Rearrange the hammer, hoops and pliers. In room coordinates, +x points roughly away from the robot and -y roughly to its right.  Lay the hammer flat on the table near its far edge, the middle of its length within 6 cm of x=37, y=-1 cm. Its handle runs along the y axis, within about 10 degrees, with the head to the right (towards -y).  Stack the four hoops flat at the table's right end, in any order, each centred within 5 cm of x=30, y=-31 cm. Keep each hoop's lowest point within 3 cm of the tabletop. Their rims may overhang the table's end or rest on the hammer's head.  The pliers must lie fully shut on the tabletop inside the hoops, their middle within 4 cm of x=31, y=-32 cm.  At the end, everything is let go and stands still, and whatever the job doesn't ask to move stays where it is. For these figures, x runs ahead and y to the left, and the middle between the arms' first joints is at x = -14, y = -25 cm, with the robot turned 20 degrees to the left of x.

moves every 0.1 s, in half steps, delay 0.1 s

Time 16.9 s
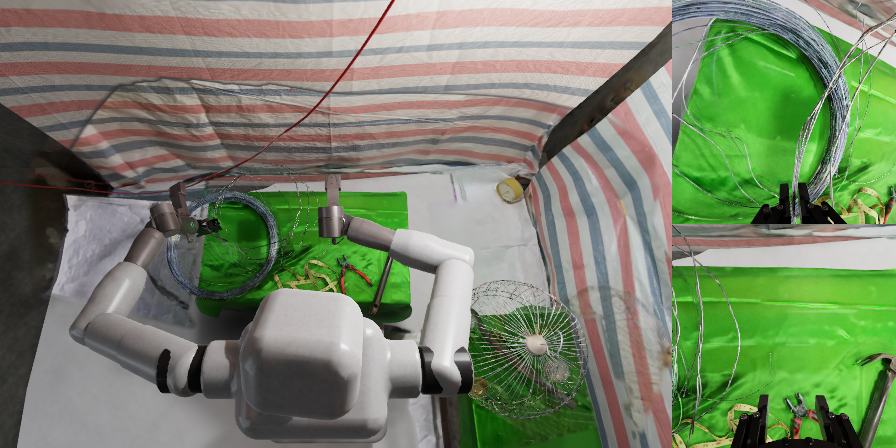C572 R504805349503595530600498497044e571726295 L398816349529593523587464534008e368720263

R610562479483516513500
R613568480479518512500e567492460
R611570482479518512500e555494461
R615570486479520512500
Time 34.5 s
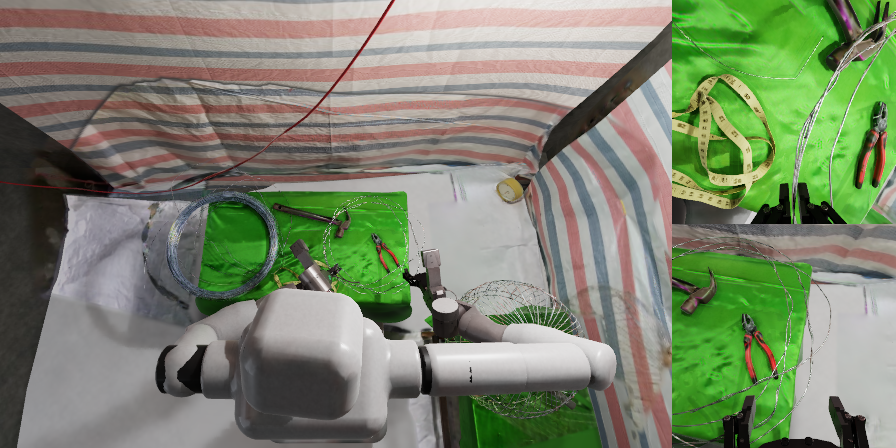C572 R564807312491576564599500514070e617698242 L499834314522592533574463556008e416758257

L576568476497498505494
L546572487496498507494
L525568493495500510494
L506556498496500507494
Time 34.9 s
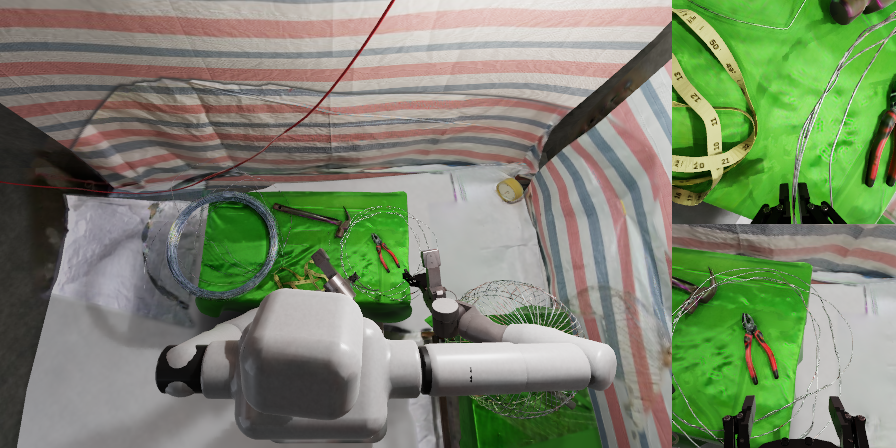C572 R564806312491576564599500514070e617698242 L512849310517594530575468558008e433760257

L502542499
L498522501
L499508502
L501500502
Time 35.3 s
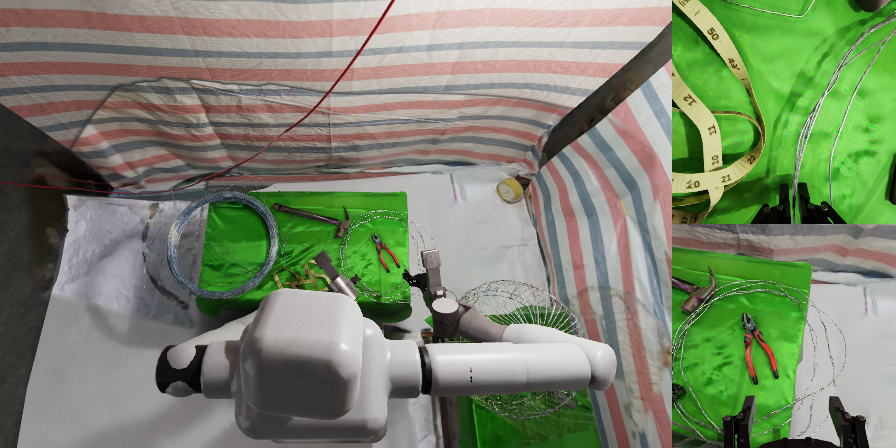C572 R564806312491576564599500514070e617698242 L512854309516594530575469558008e437759258

hold
hold
L500500500500500500514
L501500502500500500514
L500500500500500500511
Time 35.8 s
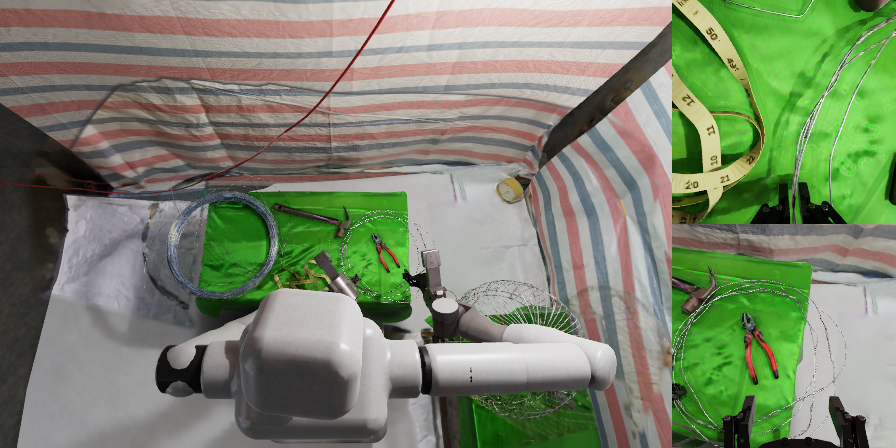C572 R564806312491576564599500514070e617698242 L512854309516594530575469558013e438759258

hold
hold
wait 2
L496474493
L491450484
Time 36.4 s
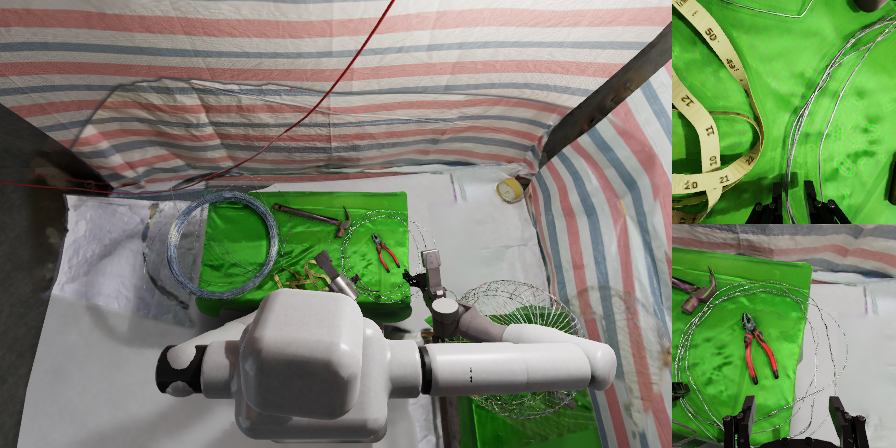C572 R564806312491576564599500514070e617698242 L512852309515594529575470559020e436759258

L488436479
L485434475
L474432474
L465428473
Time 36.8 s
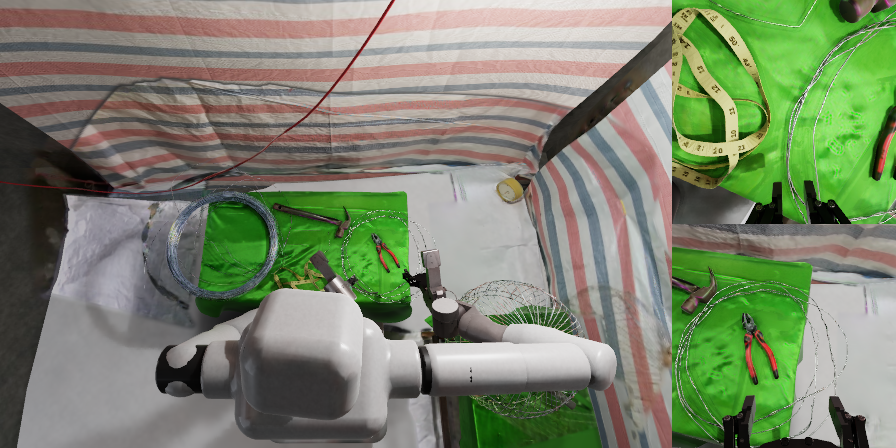C572 R564806312491576564599500514070e617698242 L508839305515594529575469559020e428760256

L468444476
L479458483
L488480489e479496506
L494492495e490498507
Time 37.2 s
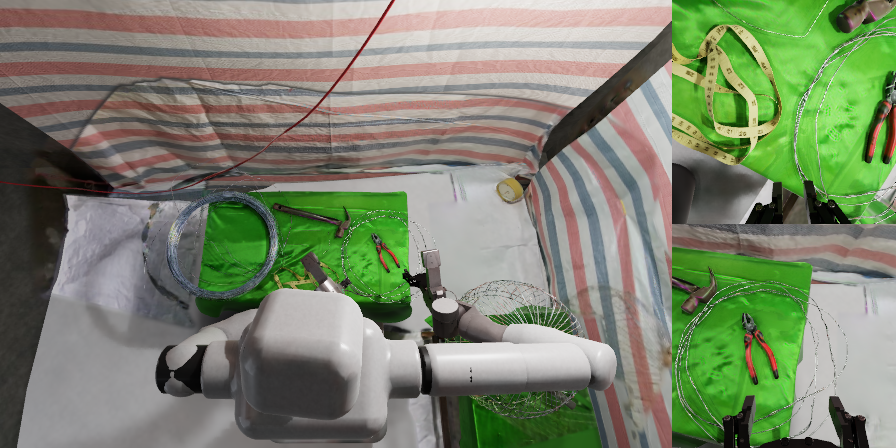C572 R564806312491576564599500514070e617698242 L503831302516594529575469559020e421760255

hold
hold
hold
hold
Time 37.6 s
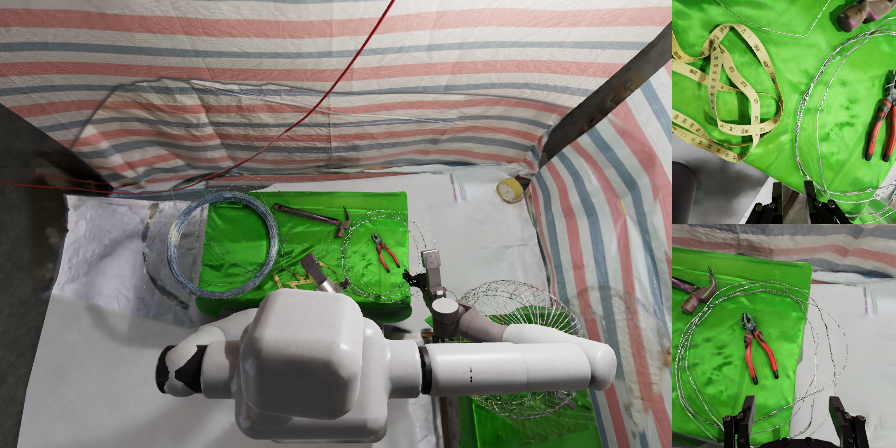C572 R564806312491576564599500514070e617698242 L503830301516594529575469559020e420760255

hold
hold
hold
hold
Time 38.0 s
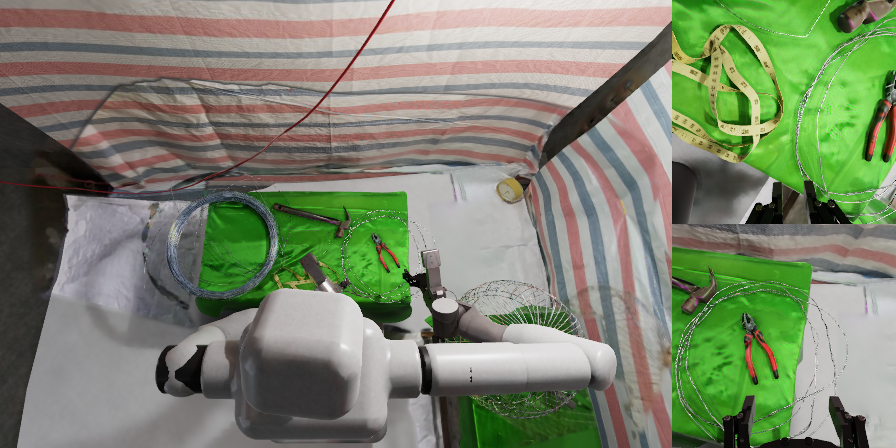C572 R564806312491576564599500514070e617698242 L503830302516594529575469559020e420760256

hold
hold
hold
hold
